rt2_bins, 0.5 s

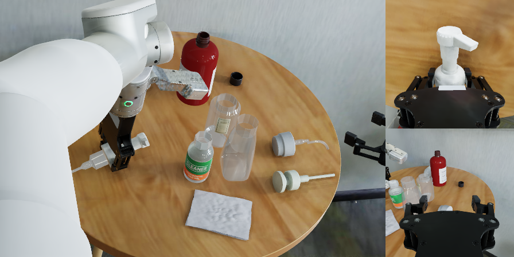R 506 -215 161, 79 56 -24, 58 -82 0, 69. L 571 184 28, 10 12 -99, -91 -38 -14, 41. Camera -2 202 717, 67 -18 -73, -11 -98 13

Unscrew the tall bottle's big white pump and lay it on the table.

0 128 128 128 128 128 128 0 127 127 128 128 128 126 20
